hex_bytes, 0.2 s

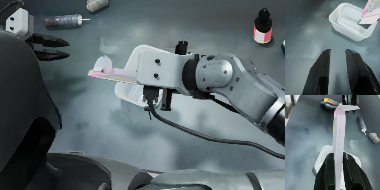R -131 547 260, -84 45 29, 18 -27 95, 10. L -305 592 357, 84 53 6, 8 -1 -100, 19. Camera 715, -22 90 37, 97 23 0

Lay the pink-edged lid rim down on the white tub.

80588E81184D7EA9B9FFF800800800800800800C21
